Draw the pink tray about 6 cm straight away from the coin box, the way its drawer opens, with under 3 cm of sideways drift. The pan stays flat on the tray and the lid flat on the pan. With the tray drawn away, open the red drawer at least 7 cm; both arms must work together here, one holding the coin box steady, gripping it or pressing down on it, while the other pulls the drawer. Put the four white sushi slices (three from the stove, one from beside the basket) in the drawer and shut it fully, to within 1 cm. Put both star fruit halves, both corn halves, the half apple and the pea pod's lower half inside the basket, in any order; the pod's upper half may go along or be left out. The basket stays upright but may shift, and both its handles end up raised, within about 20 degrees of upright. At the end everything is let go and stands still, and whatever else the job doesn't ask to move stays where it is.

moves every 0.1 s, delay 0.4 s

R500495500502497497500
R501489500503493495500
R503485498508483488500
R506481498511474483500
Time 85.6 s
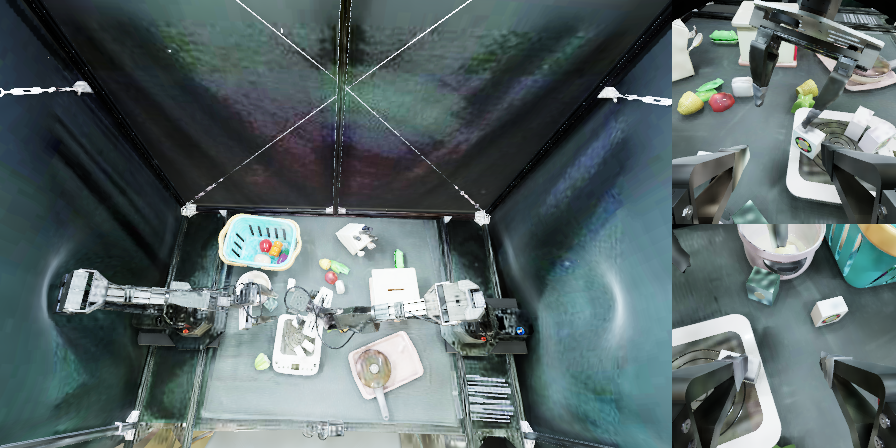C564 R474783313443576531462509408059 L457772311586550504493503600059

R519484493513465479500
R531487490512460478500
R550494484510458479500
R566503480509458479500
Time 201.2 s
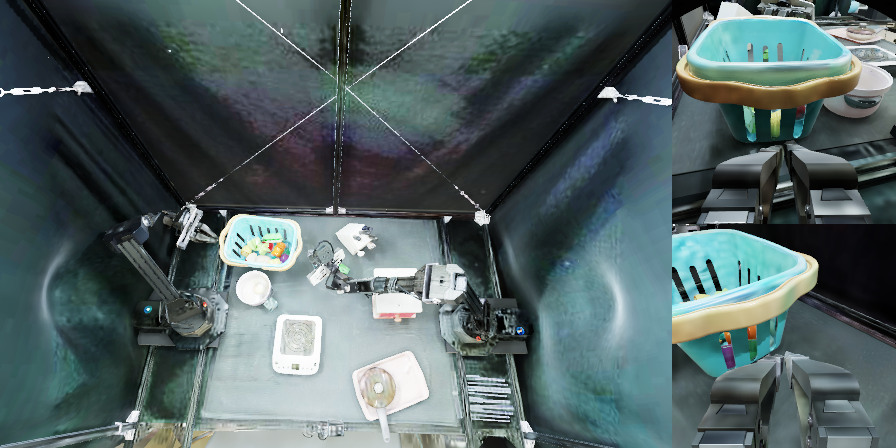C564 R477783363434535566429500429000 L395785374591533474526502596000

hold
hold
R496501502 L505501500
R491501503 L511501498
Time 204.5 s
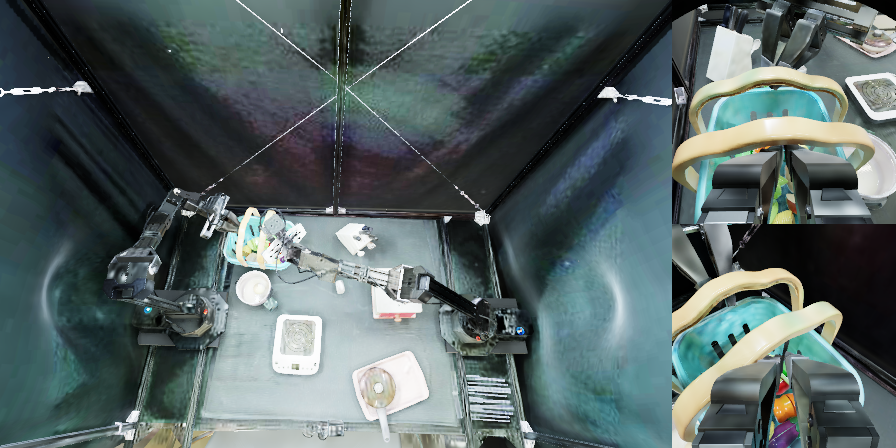C564 R447754369442554561428501431000 L427753370581553477525503597000

R499495498
R500495499
R500495498
R500495499
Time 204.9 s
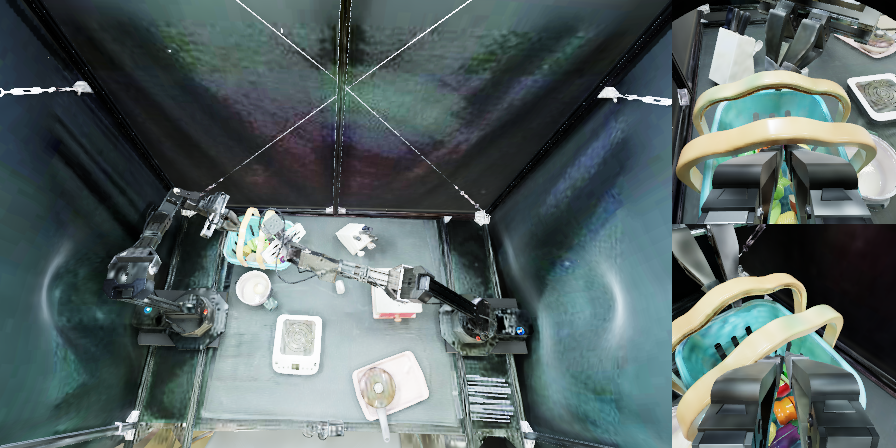C564 R446753368441553561429500430000 L427753370582553478525502597000

R501496500
R501498500
R501498500
hold
R501503500
R500502500
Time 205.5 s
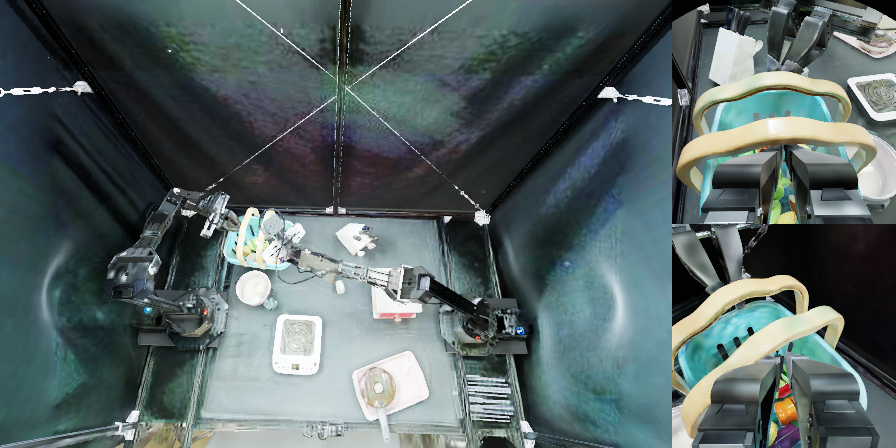C564 R446752368440552560429500429000 L427753370582553478525502597000

hold
R504498496 L495497502
R507494493 L489493503
R515483484499500500540 L477484505500500500540
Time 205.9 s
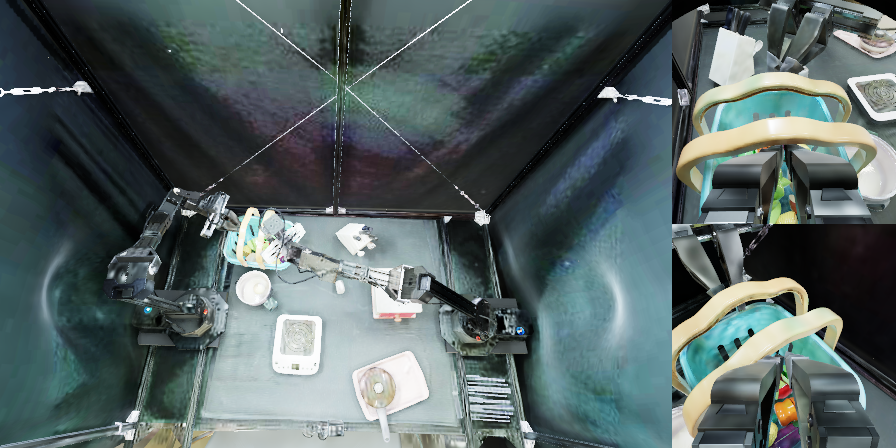C564 R446752368440552560429500429000 L427753370582553478525502597000

R521475476499500500540 L466477507500499500540
R524470473500500501540 L461472509500499500540
R524468473500500500528 L462470508499499500528
R519477480500500500515 L470476506499499500515
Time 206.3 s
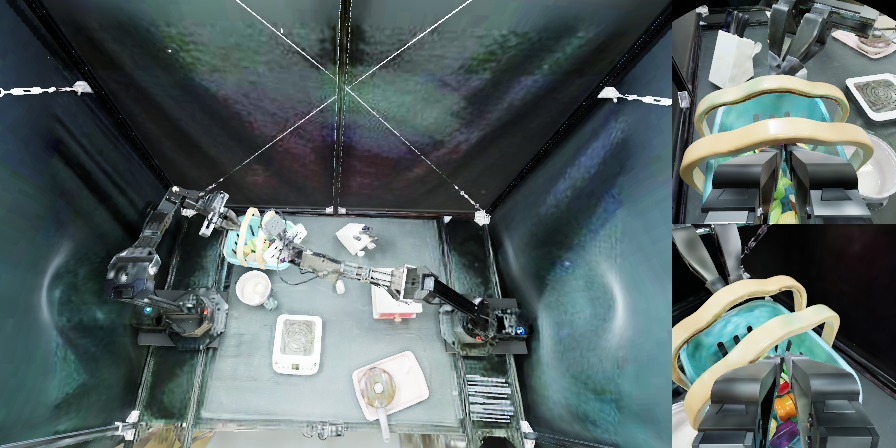C564 R449750366441553560429501430010 L425750370582553477526502596010

R513486487500500499506 L478484505499499501506
R507497496 L487493503
R503503499 L493498502
R501505501 L495501502
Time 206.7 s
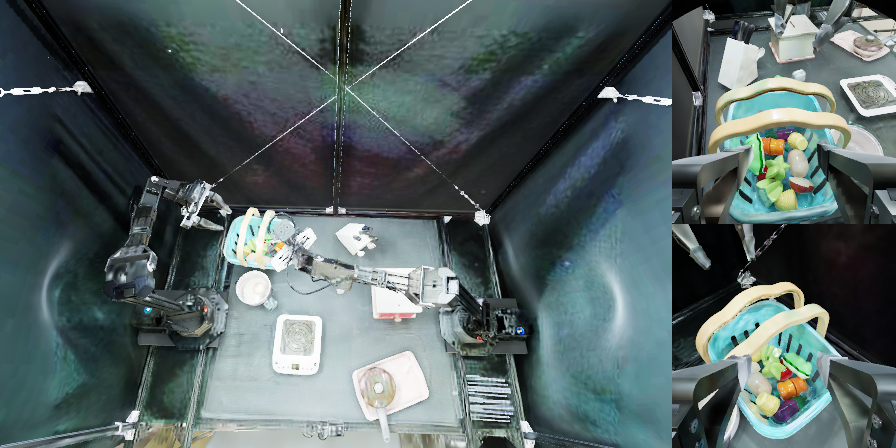C564 R457737356439552560429499429057 L413740373582552478525501597057

R500506501 L496502502
R500506501 L496503501
R500505500 L496503501
R500505501 L497502501
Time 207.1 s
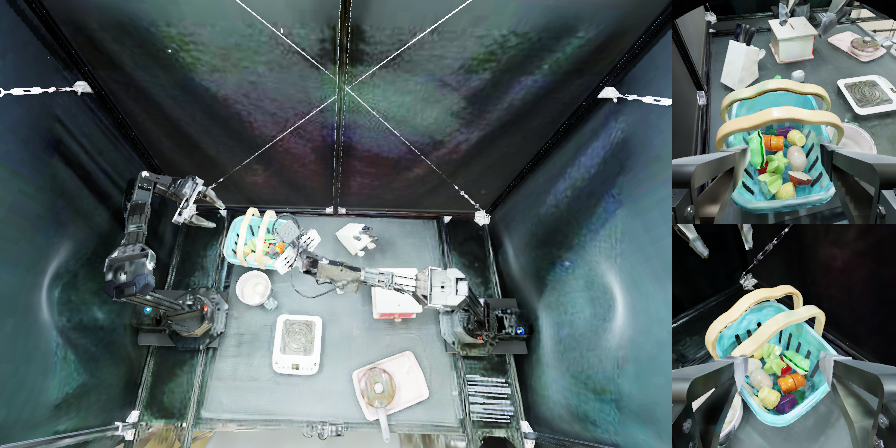C564 R459735355440552560429500429058 L411737374582553478526501597058

R500504500 L498501500
R500503501
R500503501
R500502501
R500502501
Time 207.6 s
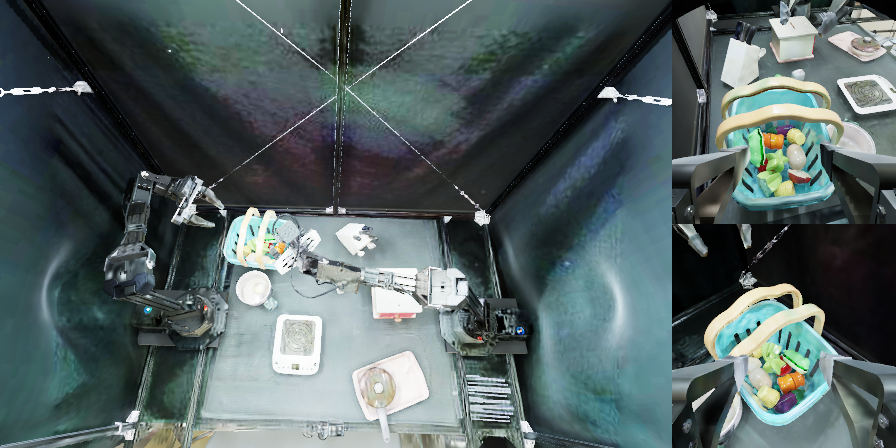C564 R459736355440553560429500429058 L410738374582553478525502597058

R500503500
R500502501
R499502499
hold
R499502500
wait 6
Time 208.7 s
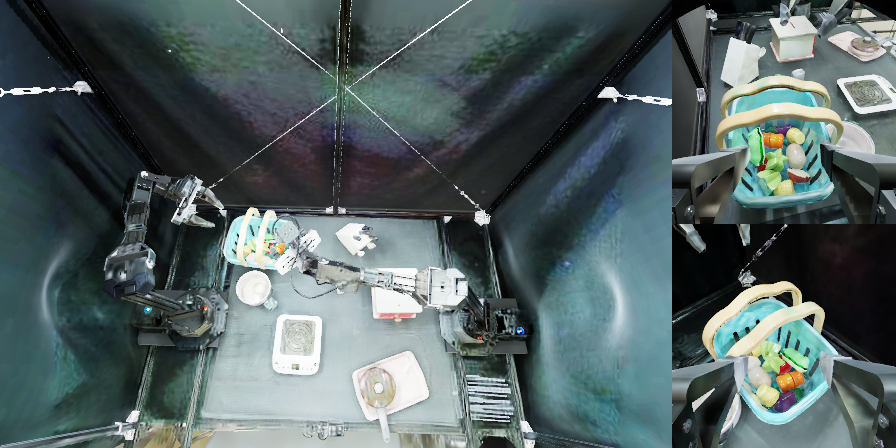C564 R459737355440553560429500429058 L410738374582553478525502597058

hold
hold
hold
hold
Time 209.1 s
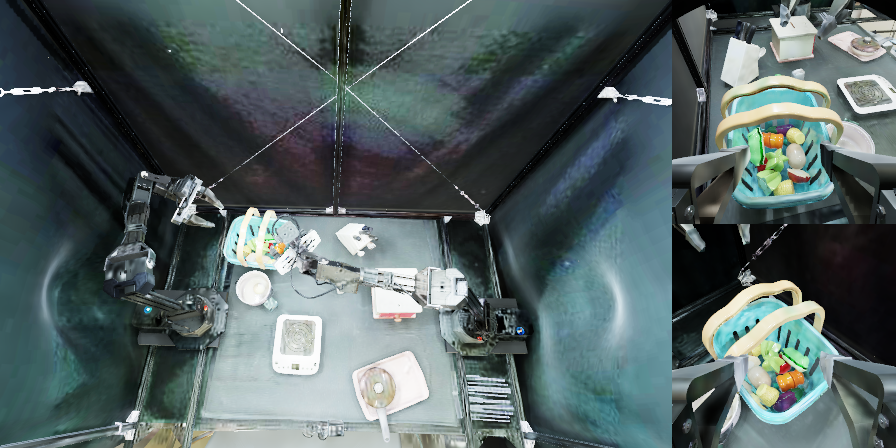C564 R459737355440553560429500429058 L410738374582553478525502597058

hold
hold
hold
hold
